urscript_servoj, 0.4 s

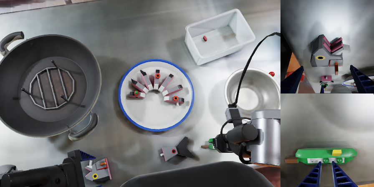R joints -39 -88 69 -141 -52 64 -8, 180 -285 25, 9 -1 -100, -15 -99 0, 21. L joints -37 92 -78 -139 62 24 -68, 171 153 48, 6 -50 -87, 99 10 1, 87. Camera 155 11 838, 30 -5 -95, -17 -99 0
servoj([-0.6803, -1.5393, 1.1991, -2.4600, -0.9129, 1.1233, -0.1464]) # right
rq_move(203) # right
servoj([-0.6531, 1.6131, -1.3616, -2.4331, 1.0767, 0.4209, -1.1793]) # left
rq_move(41) # left

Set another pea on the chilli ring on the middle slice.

servoj([-0.6717, -1.5167, 1.2090, -2.4416, -0.8905, 1.1216, -0.1429]) # right
rq_move(217) # right
rq_move(39) # left
